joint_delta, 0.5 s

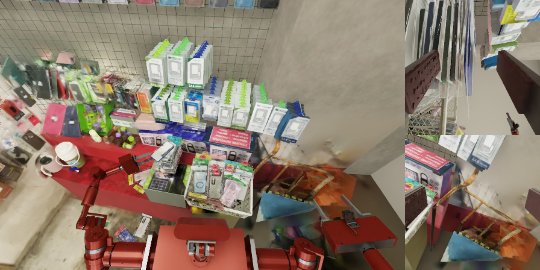R joints 144 32 -51 -109 126 98 19, 182 -487 548, 93 -2 -37, 10 -95 29, 94. L joints 42 52 -63 -56 -135 64 -3, 555 359 235, 49 -87 3, -5 1 100, 54. Camera -79 6 1198, 66 1 -75, 3 -100 2

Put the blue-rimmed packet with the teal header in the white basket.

L491512512493511479493446
